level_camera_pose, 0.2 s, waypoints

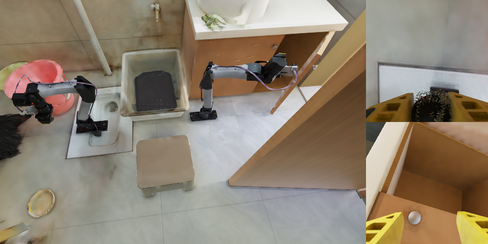R 550 680 778, 67 8 74, 25 92 -32, 50. L -797 965 568, -23 96 -14, -23 9 97, 32. Camera 1164, 2 86 50, 100 -2 0
R637670444567508574525592468050 L301741392477596486477509597032

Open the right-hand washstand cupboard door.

R628671448570515570523588458050 L298740385469593482473509596027
